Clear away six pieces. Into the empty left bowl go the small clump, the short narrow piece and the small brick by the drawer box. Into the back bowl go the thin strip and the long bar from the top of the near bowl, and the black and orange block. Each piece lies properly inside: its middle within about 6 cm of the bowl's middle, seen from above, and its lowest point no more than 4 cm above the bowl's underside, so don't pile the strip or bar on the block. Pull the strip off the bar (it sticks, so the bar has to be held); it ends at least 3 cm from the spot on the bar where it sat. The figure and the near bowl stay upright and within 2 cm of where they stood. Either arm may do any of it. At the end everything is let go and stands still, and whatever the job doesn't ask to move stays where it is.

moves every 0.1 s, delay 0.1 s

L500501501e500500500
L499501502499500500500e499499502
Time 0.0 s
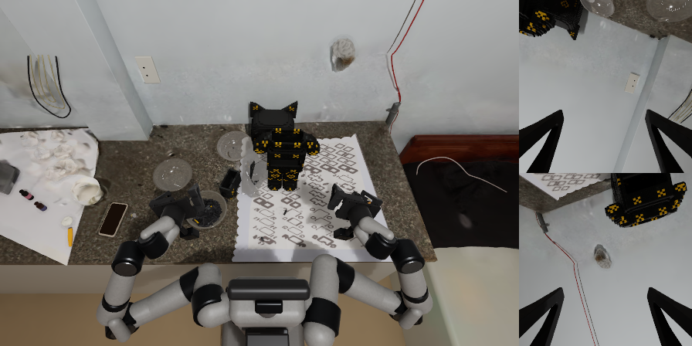C557 R567680350499535594404473509089e610730276 L446680351502537593405530490089e403727268

L500504505498501499500e499499503
L500506509496501498500e498498505
L501508511495502498500e498497507
L501511513494503498500e497497509
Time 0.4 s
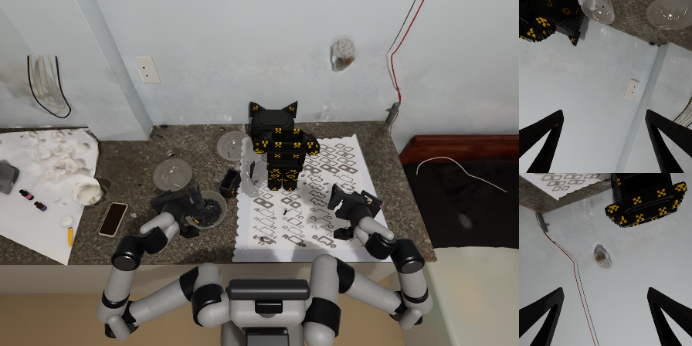C557 R567680350499535594404473509089e610730276 L446683354505542590406533490089e403727269

L503513514493504499500e497496510
L504516515492504499500e497496511
L505518516491504499500e497495512
L506520516490505499500e496495513
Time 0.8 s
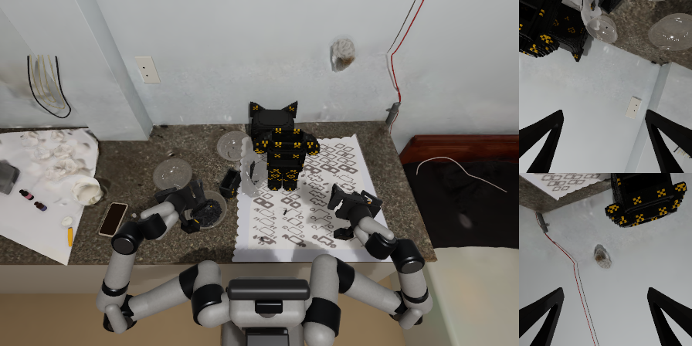C557 R567680350499535594404473509089e610730276 L447691360513553584407537491089e402726273

L508521515490506499500e497494514
L510523514489506499500e497494514
L512524513488506499500e497493514
L513525511488507499500e497492514
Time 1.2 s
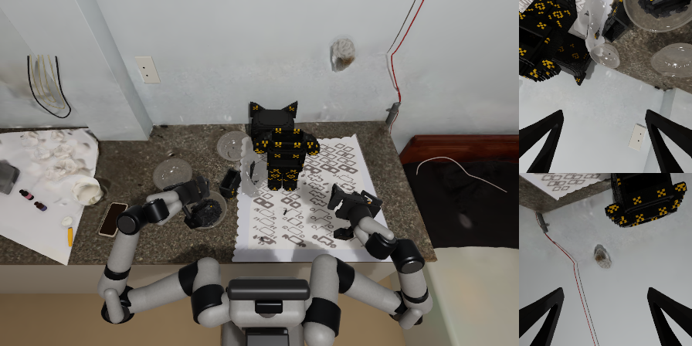C557 R567680350499535594404473509089e610730276 L451702366523566571409540492089e400724279

L515526508488508499500e498492514
L516527505488508499500e498492514
L518526501488508500500e498492513
L519526499487508500500e499491513
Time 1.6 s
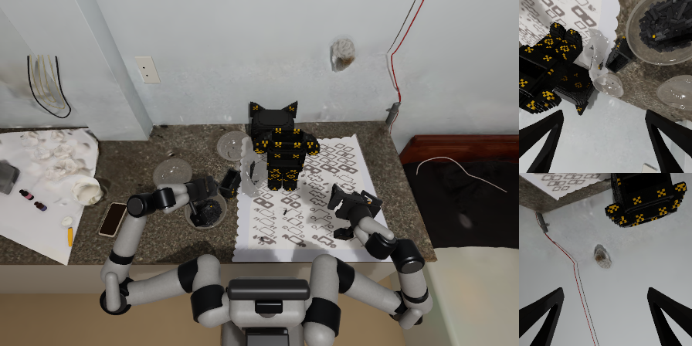C557 R567680350499535594404473509089e610730276 L458715369534578553410543494089e399722284

L519526496487509500500e499490513
L518524493488509500500e499490511
L518522490488508500500e500490510
L517522487488508501500e500491510
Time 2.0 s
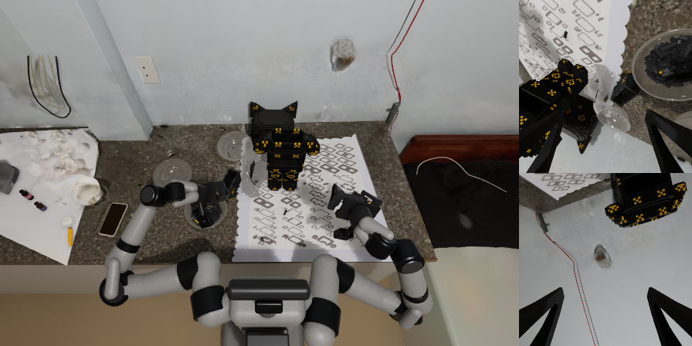C557 R567680350499535594404473509089e610730276 L467727366542586530411545497089e399719289

L516520485489508501500e500491509
L515519484490508501500e500491508
L514517483490508501500e501491507
L513515482490507501500e501491506
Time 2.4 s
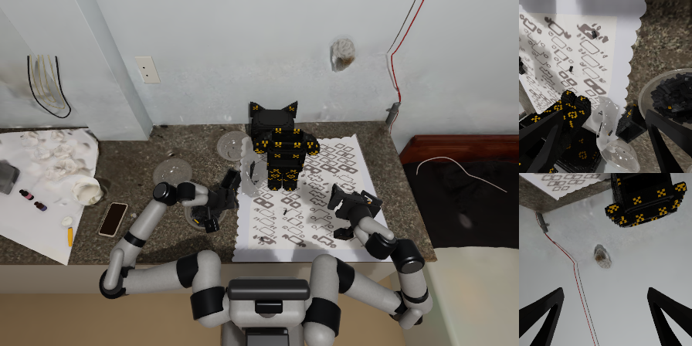C557 R567680350499535594404473509089e610730276 L474737359546589508411546498089e399716293

L511512482492507501500e501491505
L509511483493506501500e501492504
L508509484493505501500e501493503
L506507485494505501500e501493503
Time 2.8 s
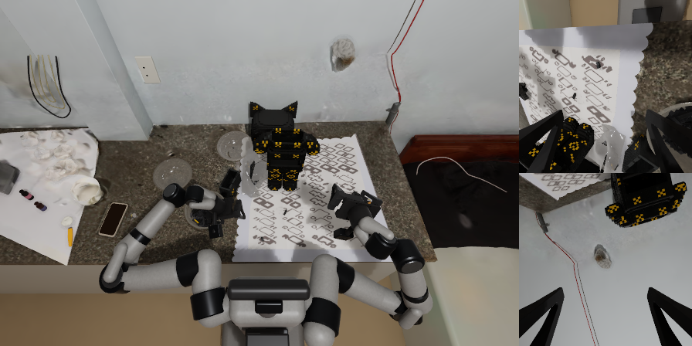C557 R567680350499535594404473509089e610730276 L480743351547588491412547500089e400714295

L504506487496504501500e501494502
L502505490497503501500e500495501
L502504493498502501500e501496501
L500501497499501501500e501497501
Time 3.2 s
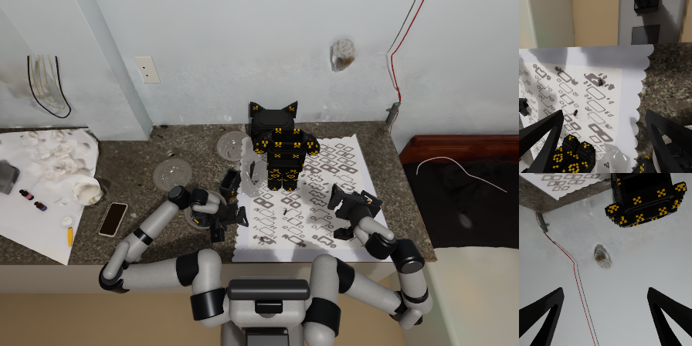C557 R567680350499535594404473509089e610730276 L482746345546587481412547501089e400713295

Le500497501
L498499501
L498500502
L498500502
L499499502
hold
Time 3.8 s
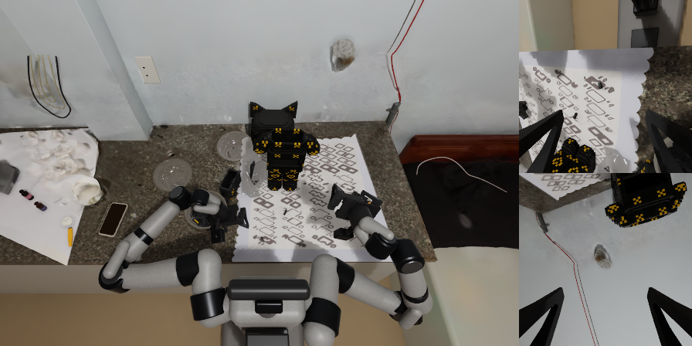C557 R567680350499535594404473509089e610730276 L482746345546587480412547501089e400712296

hold
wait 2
L508507502501496506490
L516514503502491511490
L523516503503489512483e505504510
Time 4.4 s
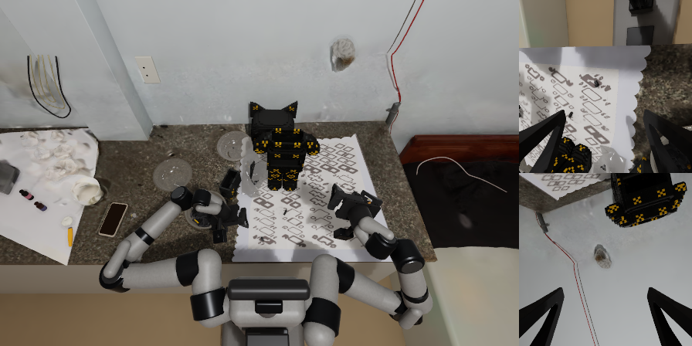C557 R567680350499535594404473509089e610730276 L483748345541590483409541498082e400712297

L523515504503488512489e507473512
L523513506504488512482
L522509509506488513489
L524509509506489513483
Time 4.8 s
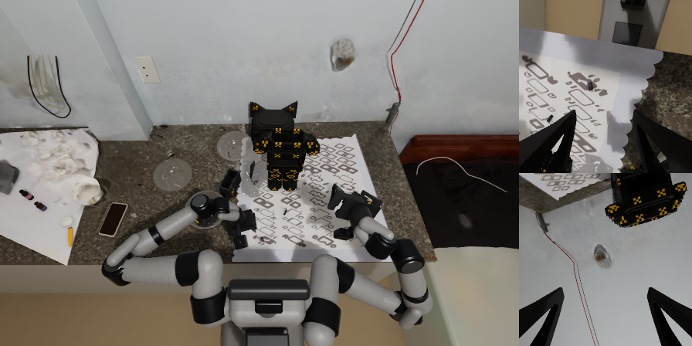C557 R567680350499535594404473509089e610730276 L492757346526596490404523482058e404708302

L525511505504489513489
L524512505504489512482e522510530
L522514504504489511489e524506530
L516517506503492508491
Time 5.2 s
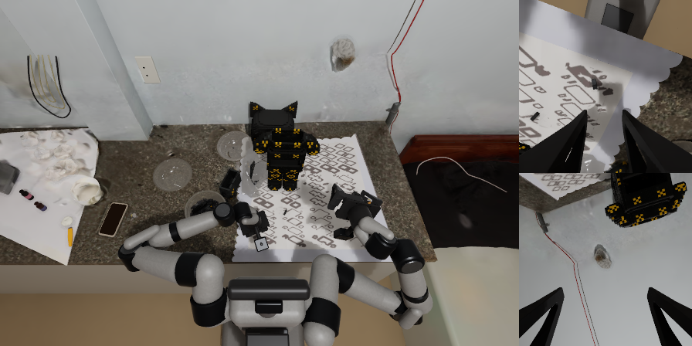C557 R567680350499535594404473509089e610730276 L500764347507600497406506467035e411711312

L512516506502496504500
L508516503501497503500e512496511
L505510501e508486507
L504505505
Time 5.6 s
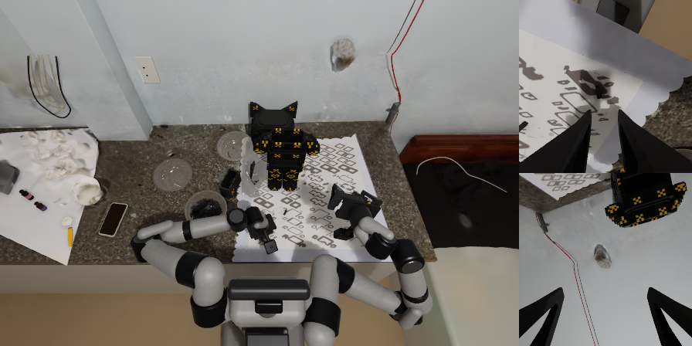C557 R567680350499535594404473509089e610730276 L503771347499600498408498462029e416712318

L503505506
L503509502e504489502
L502510501e505484503
L502505504
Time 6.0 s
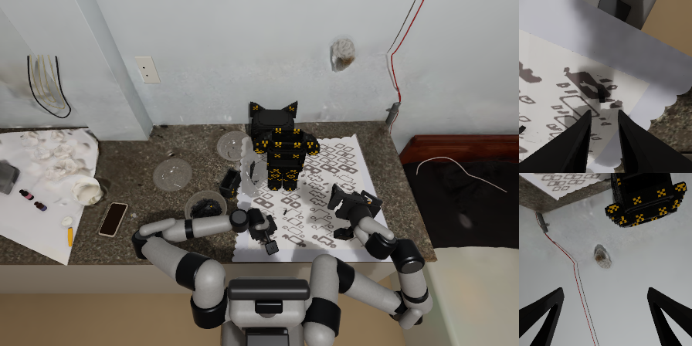C557 R567680350499535594404473509089e610730276 L504774348499600499408499462029e418709319

L503504505
L503507502
L502506502e505485503
L502504501e505484502
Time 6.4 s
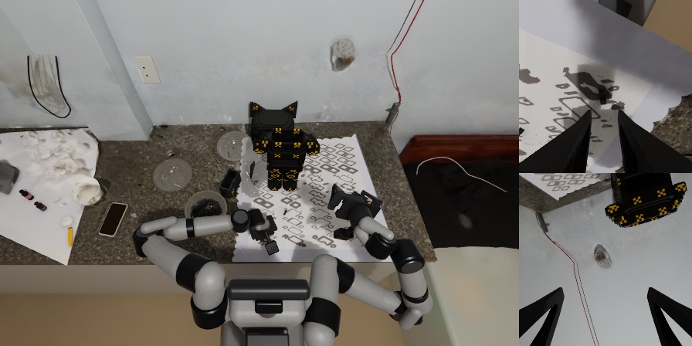C557 R567680350499535594404473509089e610730276 L504776349499600499408499461029e419706320

L501497504
L502497505
L502500503
L502500503
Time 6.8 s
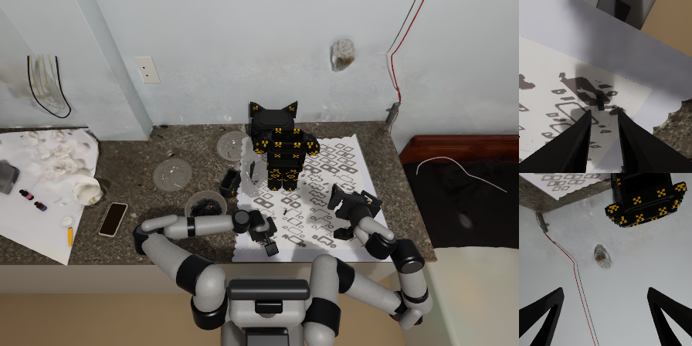C557 R567680350499535594404473509089e610730276 L504777348499600499408499461029e420703320

L501500502
hold
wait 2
L500503501500497500500
L501506502500495500500
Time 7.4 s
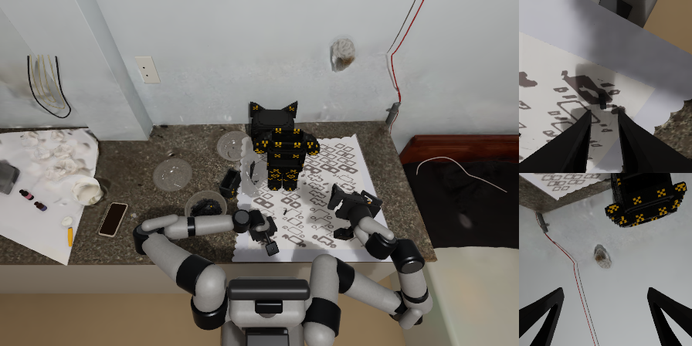C557 R567680350499535594404473509089e610730276 L504777349499600500408499460029e420703321

L501506501500495500500
L501507500500497499500e504494502
L500509498499497500500e505492502
L499505500
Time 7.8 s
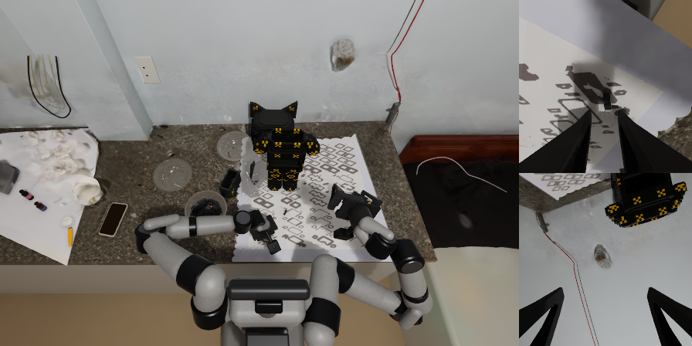C557 R567680350499535594404473509089e610730276 L505780350500600500411500454029e421703321

L501503501
L500506499
L500505499
L500506499
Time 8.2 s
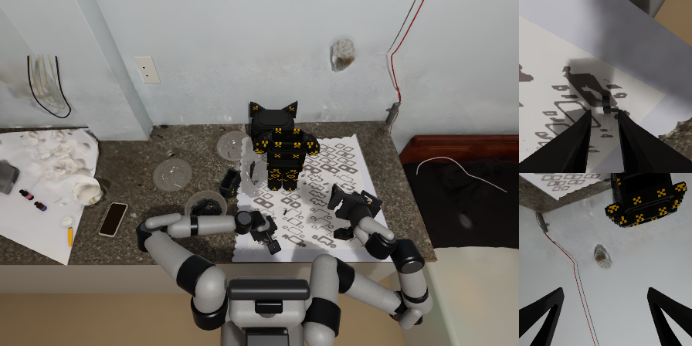C557 R567680350499535594404473509089e610730276 L505781350500600500412500453029e422702322

L500508498
L499507498e502497501
L500507498e503496501
L500506499
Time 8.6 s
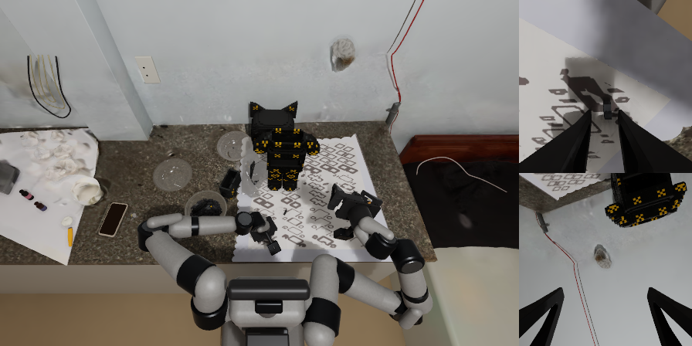C557 R567680350499535594404473509089e610730276 L504784350500600500412500453029e423702323

L500506499
L499507498
L499508498
L500508498
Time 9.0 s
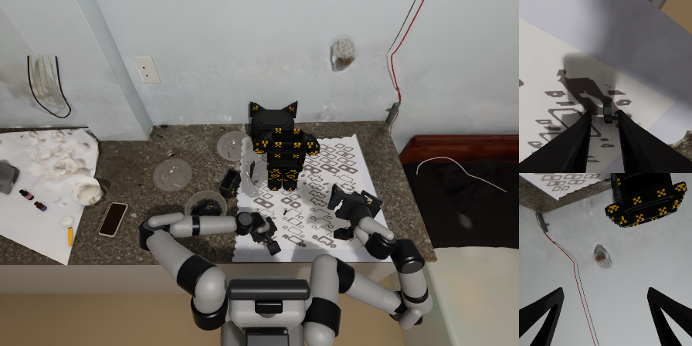C557 R567680350499535594404473509089e610730276 L505785351500600500412500453029e423702323

L500510497
L500500500500500500500
hold
hold
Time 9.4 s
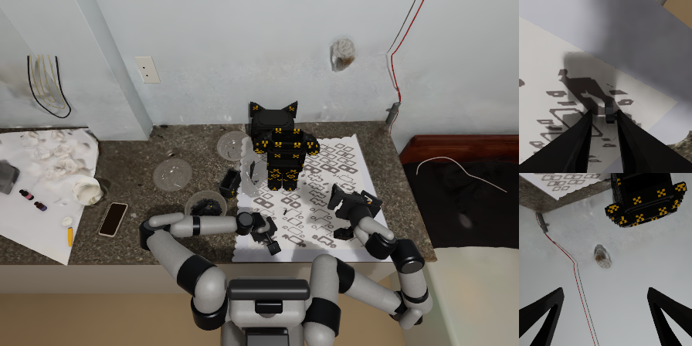C557 R567680350499535594404473509089e610730276 L505785351500600501412500453027e424702323

L499500498
L498499498
L498498498
L499499497
L499499494499500500500
L500499490497500499500
L499499492498500499472
L498500495499500500472
L499500497499500500486
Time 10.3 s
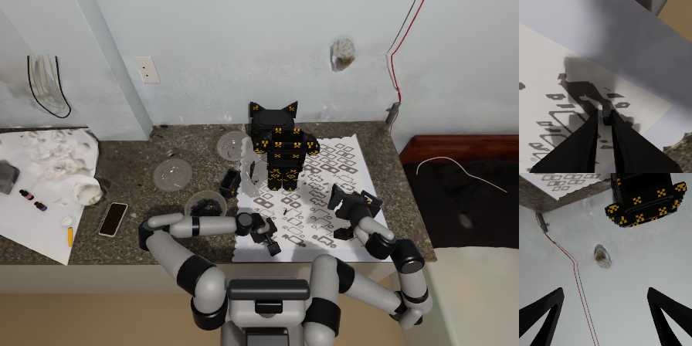C557 R567680350499535594404473509089e610730276 L505785350501600500412500453011e423702323

L500500497499500500494
L499500496499501500494
L499500496499501500494
L499484497
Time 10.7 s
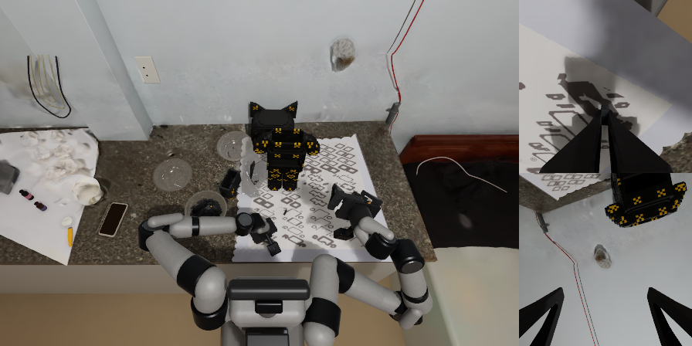C557 R567680350499535594404473509089e610730276 L505785350501600500412500453007e423701322

L500469499
L500458503
L499457502
L498475499e500479494
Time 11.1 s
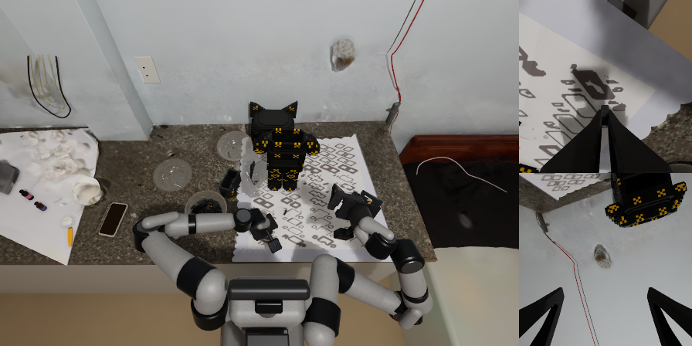C557 R567680350499535594404473509089e610730276 L505773349501600498412500452007e422697321

L498492500e501488497
hold
hold
hold
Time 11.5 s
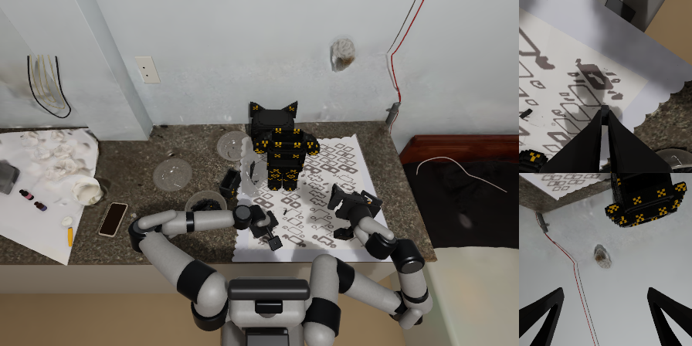C557 R567680350499535594404473509089e610730276 L505768349501600499412501452007e422692319

hold
hold
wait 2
R505508505497505505500 L490498508501496501494
R509515510494511510500 L480496515502492501494
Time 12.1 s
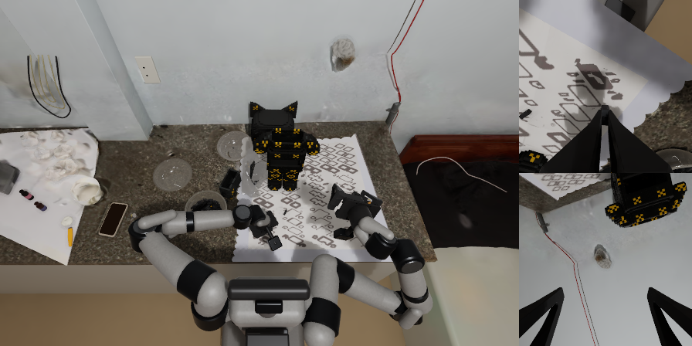C557 R567680350499535594404472509089e610730276 L504768350501600499412500452007e421692319

R512521513492514511500 L472495520502489501494
R513521514493514511500e499499483 L470493522502488501494
R513521514493514512500e500496482 L470492523503488501494e493485484
R510523514491513511500 L470493522503489501494e494485485
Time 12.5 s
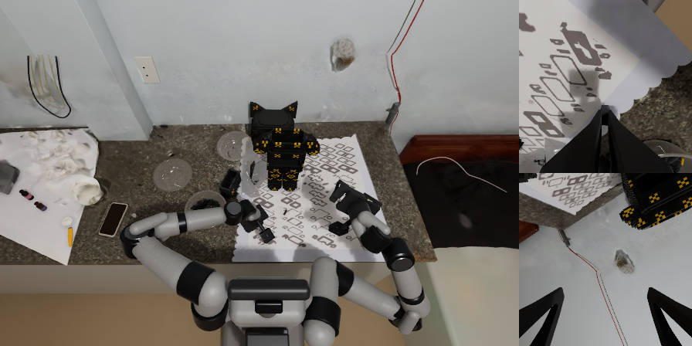C557 R572688355511546588416457533089e610732272 L493767358499600501421500439007e417689313

R510521514492513511500 L471492522503489501494
R510522514492514511500 L471494520503489500494
R510523513492514511500e502489493 L471494521503489500494
R510522513492513511500e503486494 L470494522503489500494
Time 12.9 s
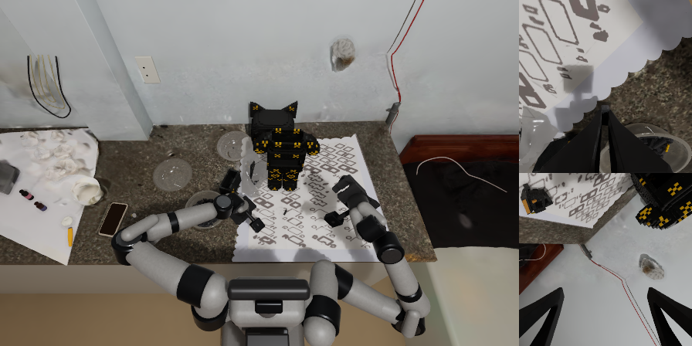C557 R576694360517555582430449549089e610730270 L483765364498600504429501429007e415686309

R511522514491513511500 L471495521503489500494
R511521514492513512500 L472496520502489500494
R511519512492513511500 L471496521502489500494
R512521512492514511500 L471497521502488500494
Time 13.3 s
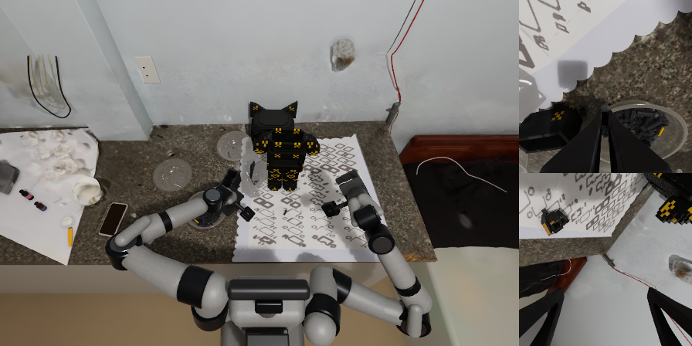C557 R580702365521566572449445566089e612725270 L471763373496600508440504420007e414684305

R512520512492514511500 L471498520502488500494
R511520512492513511500 L472499519503489499494
R511520511492513512500 L470499520503488499494
R511521511492514512500 L469499520502488500494
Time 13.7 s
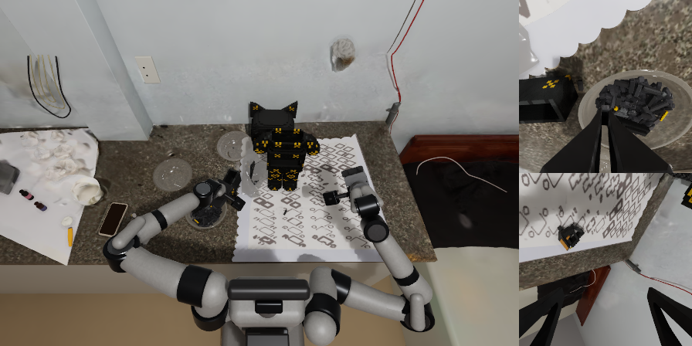C557 R585710370522577560472446579089e613722273 L460762381496599511452507413007e413685304

R512521511492514511500 L470499521502488500494
R511521511492513511500 L472499520503488499494
R513524512492513511500 L472500520503488499494
R515527513492513511500 L472501519502489499494
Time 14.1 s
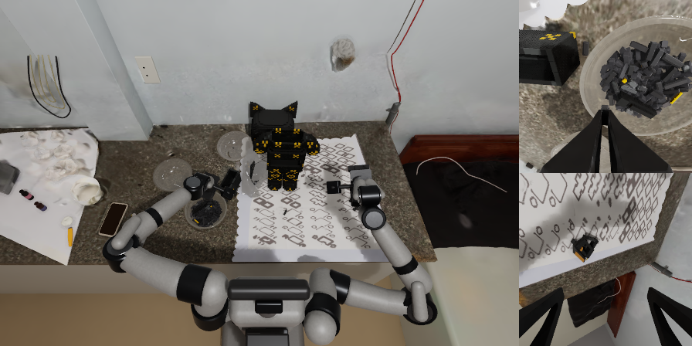C557 R589719374518586548497452588089e614718277 L448762390494599514466511407007e412686305

R516529513493513511500 L472501520502489499494
R516528514493514511500 L473501520503489499494
R515528514493514511500 L475502520503489498494
R514529513493513511500 L475503520503489498494
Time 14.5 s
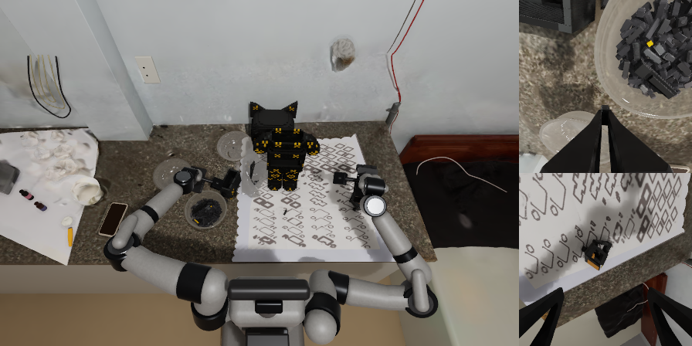C557 R596730379512593535521463590089e614716282 L435761398492598517481515403007e412687306

R514530512493512511500 L475503520502489499494
R515530512493513512500 L476504520502489498494
R515529512493513512500 L476504520503490498494
R515528512493513511500 L475504520503490498494
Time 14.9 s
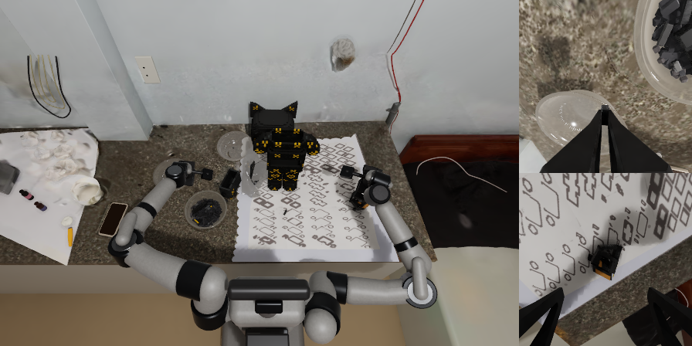C557 R603743385499597524545479587089e614712288 L422762407491598520498520402007e413691310

R515529512493513511500e499483518 L475505520502489498494
R514530512493513511500e498481519 L477505521503490498494e503517514
R511523512496512509500 L478506520503490499494e504518514
R511518514498510505500 L475509518502489498494
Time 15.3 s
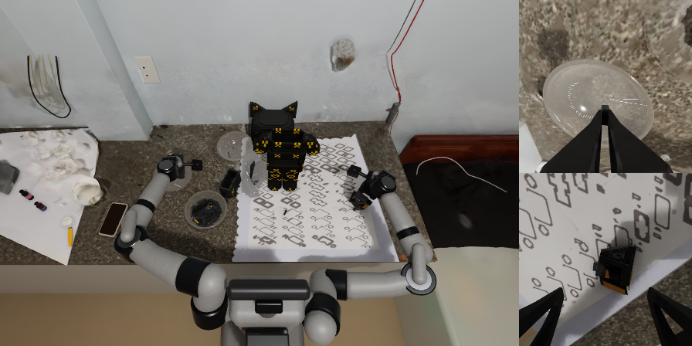C557 R608756389486598516562496578089e613709294 L411761417490596525512526404007e414696315

R505531505497505503500 L477514517501490498494
R504540499497501501500 L481519516501491498494
R501524499 L493528510501495498494
R500507501e500492503 L502536505
